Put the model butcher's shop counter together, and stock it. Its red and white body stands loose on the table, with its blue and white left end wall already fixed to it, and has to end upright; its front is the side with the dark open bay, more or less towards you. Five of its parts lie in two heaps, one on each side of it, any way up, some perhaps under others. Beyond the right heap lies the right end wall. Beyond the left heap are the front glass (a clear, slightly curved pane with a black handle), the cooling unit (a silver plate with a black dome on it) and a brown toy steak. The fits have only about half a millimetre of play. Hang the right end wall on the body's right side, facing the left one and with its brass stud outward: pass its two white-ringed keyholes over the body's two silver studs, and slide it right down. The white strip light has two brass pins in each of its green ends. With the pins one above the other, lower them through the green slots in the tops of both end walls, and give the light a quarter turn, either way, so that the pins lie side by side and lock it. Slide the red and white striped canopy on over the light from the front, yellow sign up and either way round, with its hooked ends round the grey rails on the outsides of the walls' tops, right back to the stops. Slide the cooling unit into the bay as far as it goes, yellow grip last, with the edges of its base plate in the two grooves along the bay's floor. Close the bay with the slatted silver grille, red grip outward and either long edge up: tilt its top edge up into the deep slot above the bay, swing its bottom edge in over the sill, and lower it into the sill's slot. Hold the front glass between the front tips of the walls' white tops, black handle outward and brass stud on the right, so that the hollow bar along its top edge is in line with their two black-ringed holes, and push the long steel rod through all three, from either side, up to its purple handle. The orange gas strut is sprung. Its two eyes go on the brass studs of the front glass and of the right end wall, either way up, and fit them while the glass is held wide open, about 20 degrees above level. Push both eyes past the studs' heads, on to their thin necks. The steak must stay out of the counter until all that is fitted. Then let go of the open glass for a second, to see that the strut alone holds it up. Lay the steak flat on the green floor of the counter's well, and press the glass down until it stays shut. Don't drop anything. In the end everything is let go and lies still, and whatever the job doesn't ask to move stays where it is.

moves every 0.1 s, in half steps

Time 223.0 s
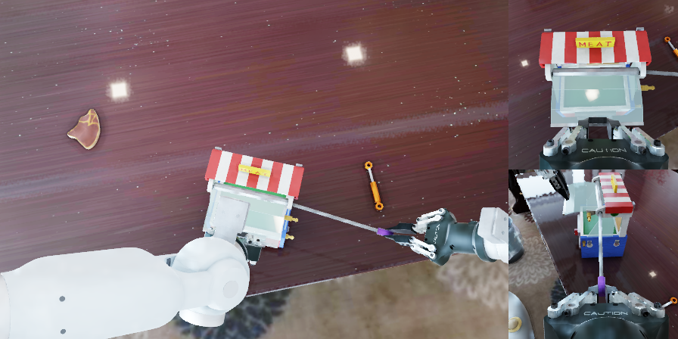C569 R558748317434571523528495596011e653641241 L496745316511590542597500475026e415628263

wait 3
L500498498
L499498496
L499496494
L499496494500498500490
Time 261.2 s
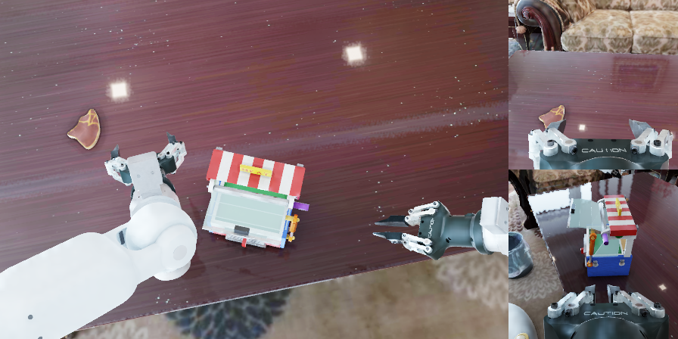C569 R553741317427566519525500597019e655651236 L449737360474558577595503530091e401660253

L447542527504484501500
L449546525504484501500
L453548526504486501500e513542505
L453552524504488501500e514544503
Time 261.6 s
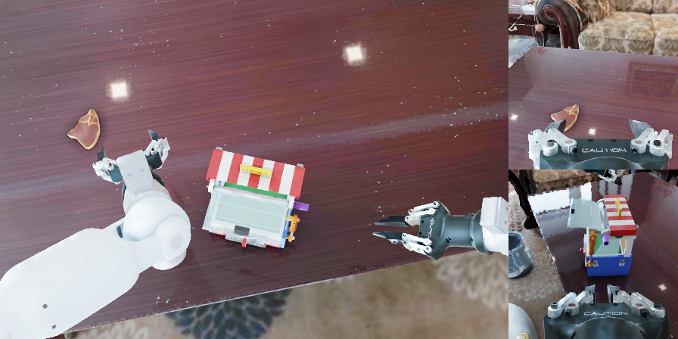C569 R553741317427566519525500597019e655651236 L439747364466555576592502540091e403666254

L453550526504486501500
L454546528506486501500
L455548526506486501500
L451550526504486501500
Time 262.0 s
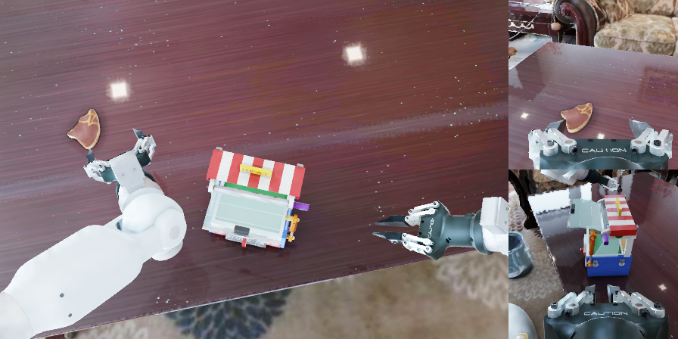C569 R553741317427566519525500597019e655651236 L430758369458553574587502549091e407674256

L453548526504486501500
L455544525504488501500e523542505
L472530516502492500500e516532500
L474522513502492500500
